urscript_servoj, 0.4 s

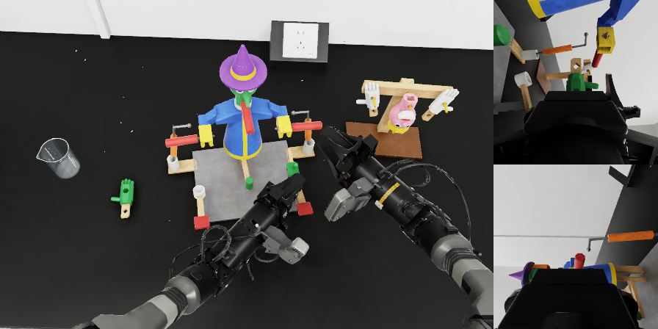R joints -1 122 -73 -54 -56 -54, 546 -169 178, 78 62 5, 4 3 -100, 31. L joints -39 135 -82 7 -46 88, 479 -112 129, 72 -69 0, -5 -5 100, 25. Camera 135 -4 824, 49 -2 -87, -3 -100 1
servoj([-0.0138, 2.1316, -1.2802, -0.9341, -0.9740, -0.9383]) # right
rq_move(163) # right
servoj([-0.6753, 2.3498, -1.4380, 0.1154, -0.7992, 1.5434]) # left
rq_move(180) # left

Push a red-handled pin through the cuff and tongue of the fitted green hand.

rq_move(166) # right
servoj([-0.6495, 2.3618, -1.4858, 0.1207, -0.8176, 1.5274]) # left
rq_move(255) # left
